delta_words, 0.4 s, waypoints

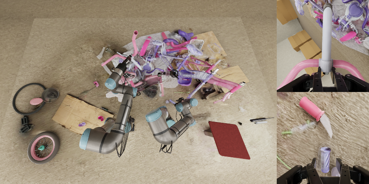R 482 1182 172, -16 98 13, -62 0 -79, 54. L -63 726 491, 40 23 89, -60 80 6, 26. Camera 1248, 2 97 25, 100 -2 0

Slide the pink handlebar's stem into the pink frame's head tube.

R right 0 tipaway 0 open 1 L right 205 up 26 near 19 tipaway 24 cw 22 tipleft 16 close 26
